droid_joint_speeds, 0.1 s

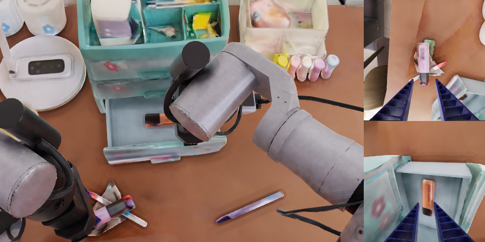R joints -71 -12 49 -44 -44 59 42, 547 -2 48, 37 9 -93, -93 1 -37, 29. L joints -36 39 -24 -101 54 94 -59, 379 158 82, 6 -17 -98, 95 32 0, 42. Camera 143 38 859, 43 -5 -90, -11 -99 0

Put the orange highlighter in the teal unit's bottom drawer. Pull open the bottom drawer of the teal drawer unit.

[0.20, -0.58, -0.03, -1.48, -0.05, 0.81, 0.44, 0.72, 0.06, -0.09, -0.10, 0.29, -0.06, -0.26, 0.27, 0.60]
